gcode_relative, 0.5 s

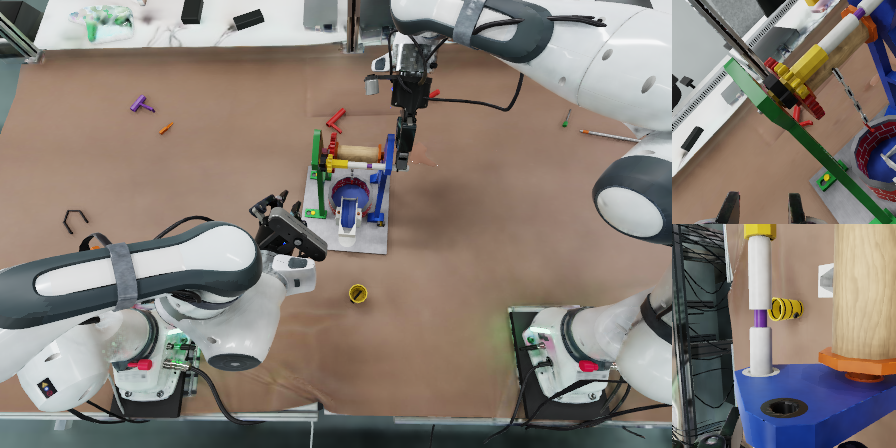R 355 -100 285, -74 8 -66, 66 -7 -75, 31. L 265 142 280, 88 -11 -46, -41 -68 -61, 31. Camera -10 28 930, 33 2 -94, 0 -100 -3

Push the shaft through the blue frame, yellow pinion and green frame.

T1 G91 G1 X-0.8 Y-3.9 Z-0.1 A0.2 B-0.7 C0.8 S31.6
T2 G91 G1 X0.0 Y0.0 Z0.0 A0.0 B0.0 C0.0 S30.0
